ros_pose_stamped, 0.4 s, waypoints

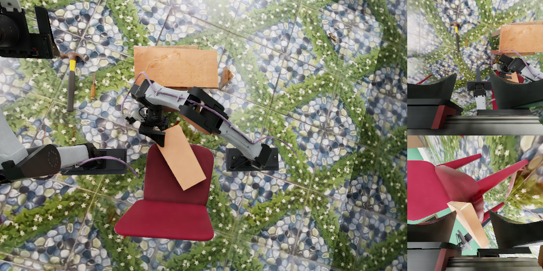R 88 68 -46, -75 9 -66, 65 -11 -76, 87. L 269 353 324, 48 1 -88, 0 -100 -1, 87. Camera 3 23 865, 11 -14 -98, -1 -99 14
right_pose: {position: {x: 0.0875, y: 0.0683, z: -0.0465}, orientation: {x: -0.689, y: -0.594, z: 0.280, w: 0.307}}
right_gripper: {position: 0.0870}
left_pose: {position: {x: 0.2694, y: 0.3533, z: 0.3241}, orientation: {x: -0.970, y: -0.001, z: -0.245, w: 0.004}}
left_gripper: {position: 0.0870}

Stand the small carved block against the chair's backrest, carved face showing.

right_pose: {position: {x: 0.0792, y: 0.0634, z: -0.0387}, orientation: {x: -0.694, y: -0.583, z: 0.280, w: 0.317}}
right_gripper: {position: 0.0467}
left_pose: {position: {x: 0.2695, y: 0.3533, z: 0.3242}, orientation: {x: -0.969, y: -0.001, z: -0.245, w: 0.004}}
